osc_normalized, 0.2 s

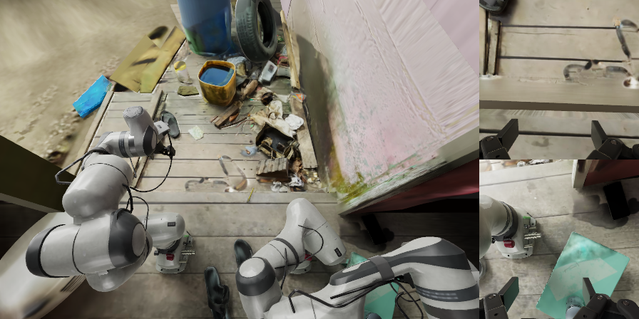R -136 -510 403, 15 5 -99, -9 -99 -7, 80. L 359 356 239, 0 1 -100, 1 -100 -1, 88. Camera -121 -25 1167, 45 0 -89, 0 -100 0

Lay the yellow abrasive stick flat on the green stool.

[0.296, 0.071, 0.187, 0.017, -0.063, -0.039, -0.73, 0.000, 0.000, 0.000, 0.000, 0.000, 0.000, -1.00]
